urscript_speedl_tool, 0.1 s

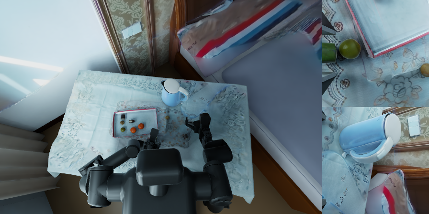R 202 999 304, -14 55 82, 99 1 17, 107. L -60 1194 170, 11 92 37, 95 1 -30, 58. Camera 1219, -1 94 34, 100 1 0

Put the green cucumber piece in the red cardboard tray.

speedl(in_tool([0.000, 0.000, 0.000, 0.00, 0.00, 0.00]), a=5) # right
rq_move(0) # right
speedl(in_tool([0.006, 0.000, 0.013, 0.00, 0.00, 0.00]), a=5) # left
rq_move(136) # left
